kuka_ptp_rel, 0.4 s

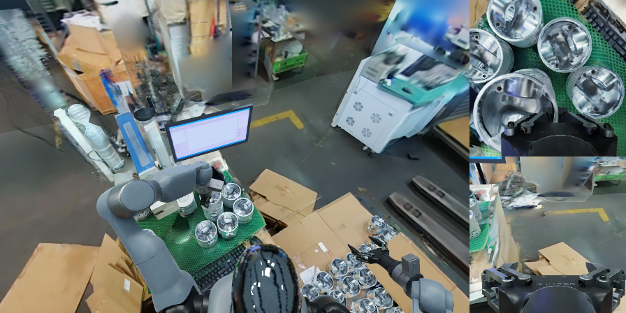R joints -128 51 108 122 50 -35 -51, 299 -451 255, 75 30 -59, 37 -93 -1, 103. L joints 101 62 -53 -100 -57 18 52, 456 222 178, 0 1 -100, -99 17 0, 8. Camera -58 54 1234, 63 4 -78, 6 -100 0

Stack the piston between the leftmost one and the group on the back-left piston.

L: PTP_REL {A1 0.64, A2 0.00, A3 -0.01, A4 -0.02, A5 0.11, A6 0.02, A7 -0.59}
L: GRIP(0.0)
